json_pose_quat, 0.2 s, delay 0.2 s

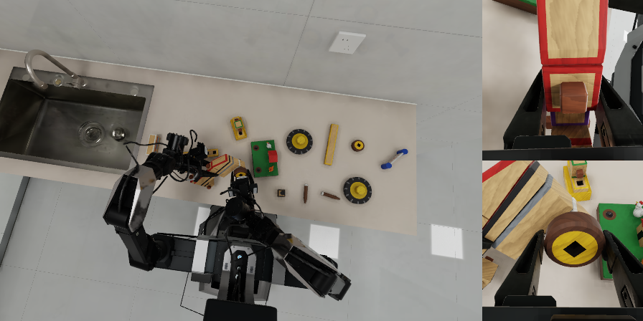R 335 39 153, 87 24 -43, 26 -96 -1, 51. L 338 144 126, -2 -86 -51, -87 -24 44, 31. Camera 239 20 950, 18 3 -98, 13 -99 -1
{"right": {"position": [0.335, 0.039, 0.153], "rotation": [0.075, -0.837, -0.111, -0.530], "gripper": 0.051}, "left": {"position": [0.338, 0.144, 0.126], "rotation": [0.434, 0.748, -0.441, 0.240], "gripper": 0.031}}

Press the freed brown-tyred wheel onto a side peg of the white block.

{"right": {"position": [0.344, 0.036, 0.146], "rotation": [0.068, -0.839, -0.108, -0.529], "gripper": 0.010}, "left": {"position": [0.333, 0.137, 0.133], "rotation": [0.453, 0.733, -0.444, 0.246], "gripper": 0.000}}
